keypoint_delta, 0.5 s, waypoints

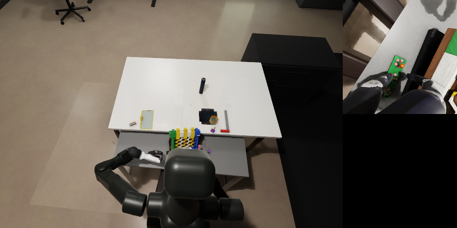R 128 1296 416, -26 96 13, -47 -24 85, 24, tips -10 86 173, -11 131 186, -17 88 124, -37 96 123, -56 103 119. L -54 1270 465, 73 19 65, 54 42 -73, 0, tips -10 107 161, -12 139 166, 6 108 114, 22 106 114, 43 109 112. Camera 1281, 1 85 53, 100 -1 0

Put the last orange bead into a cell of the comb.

R485513505504500499507504491r500500500 L500500500498498503503502497t500500500i500500500
